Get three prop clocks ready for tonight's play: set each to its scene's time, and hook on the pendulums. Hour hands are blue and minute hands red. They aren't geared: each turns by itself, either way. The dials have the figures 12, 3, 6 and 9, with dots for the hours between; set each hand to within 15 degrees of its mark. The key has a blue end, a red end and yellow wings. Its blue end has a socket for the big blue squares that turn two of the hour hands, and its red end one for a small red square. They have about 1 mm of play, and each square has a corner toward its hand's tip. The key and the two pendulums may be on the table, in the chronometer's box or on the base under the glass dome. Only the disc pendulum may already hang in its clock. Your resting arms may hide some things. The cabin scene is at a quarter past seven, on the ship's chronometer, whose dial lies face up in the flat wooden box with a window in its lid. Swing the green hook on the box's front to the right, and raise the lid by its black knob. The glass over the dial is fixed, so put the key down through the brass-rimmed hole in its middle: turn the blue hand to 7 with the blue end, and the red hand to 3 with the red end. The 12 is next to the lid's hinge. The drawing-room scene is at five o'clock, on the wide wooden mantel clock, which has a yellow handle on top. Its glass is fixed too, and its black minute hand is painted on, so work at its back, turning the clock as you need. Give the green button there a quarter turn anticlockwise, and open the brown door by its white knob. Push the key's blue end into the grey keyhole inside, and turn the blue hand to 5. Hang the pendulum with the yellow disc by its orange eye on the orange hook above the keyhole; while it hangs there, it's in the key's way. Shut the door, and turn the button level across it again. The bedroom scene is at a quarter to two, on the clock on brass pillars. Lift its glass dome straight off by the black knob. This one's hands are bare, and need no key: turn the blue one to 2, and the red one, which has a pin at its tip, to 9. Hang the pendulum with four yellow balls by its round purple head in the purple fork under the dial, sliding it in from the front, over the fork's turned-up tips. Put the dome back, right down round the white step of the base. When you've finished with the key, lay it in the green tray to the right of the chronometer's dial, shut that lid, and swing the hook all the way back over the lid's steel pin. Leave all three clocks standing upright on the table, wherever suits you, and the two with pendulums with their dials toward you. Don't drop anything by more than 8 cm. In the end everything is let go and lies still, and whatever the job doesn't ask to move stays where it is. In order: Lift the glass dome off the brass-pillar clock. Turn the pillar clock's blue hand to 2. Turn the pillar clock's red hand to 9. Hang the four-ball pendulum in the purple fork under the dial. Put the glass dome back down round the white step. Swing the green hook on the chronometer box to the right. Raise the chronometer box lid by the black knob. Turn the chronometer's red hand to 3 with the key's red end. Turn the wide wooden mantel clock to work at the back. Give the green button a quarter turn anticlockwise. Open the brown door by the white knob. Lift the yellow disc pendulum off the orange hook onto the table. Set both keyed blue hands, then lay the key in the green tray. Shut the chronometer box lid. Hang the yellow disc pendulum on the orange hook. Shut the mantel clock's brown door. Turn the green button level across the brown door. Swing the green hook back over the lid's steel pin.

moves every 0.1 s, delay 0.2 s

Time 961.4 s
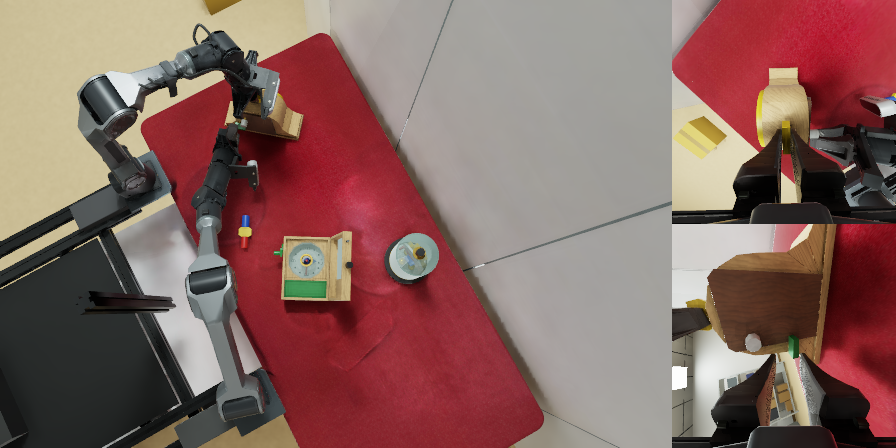C581 R434832367519538591492593463028 L451810377514599497478500402009

R503512505 L504500498
R503513506 L504500499
R502512505 L504500499
R502511503 L504500498
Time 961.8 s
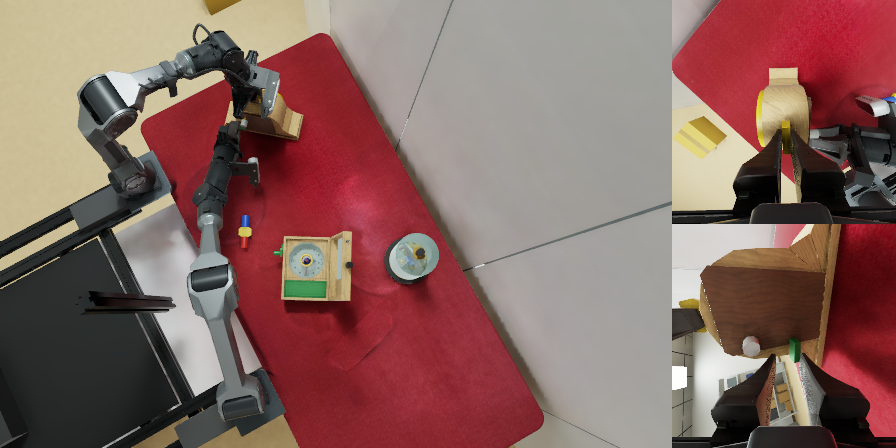C581 R435833369519538591492593463028 L451810377514599497478501402009

R502511502 L503500498
R501511501 L503501498
R501511501 L503500498
R501511501 L503500498
